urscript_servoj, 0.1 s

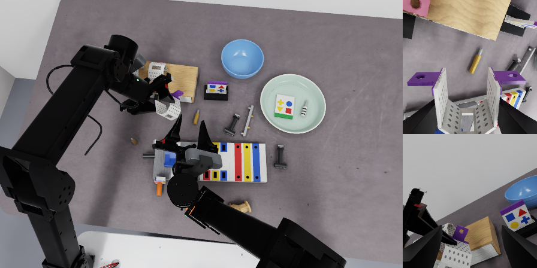R joints 61 120 62 61 61 27, 369 50 155, 100 1 0, 1 -86 -51, 61. L joints -11 125 110 -66 33 -30, 431 132 105, 4 -56 -83, 29 -79 54, 52. Camera 144 5 763, 31 3 -95, 9 -100 0
servoj([1.0687, 2.0958, 1.0903, 1.0577, 1.0582, 0.4772]) # right
rq_move(88) # right
servoj([-0.1858, 2.1771, 1.9209, -1.1562, 0.5732, -0.5228]) # left
rq_move(112) # left

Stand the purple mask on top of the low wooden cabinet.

servoj([1.0558, 2.1144, 1.0987, 1.0508, 1.0458, 0.4770]) # right
rq_move(91) # right
servoj([-0.1962, 2.1985, 1.9544, -1.1380, 0.6680, -0.7194]) # left
rq_move(226) # left
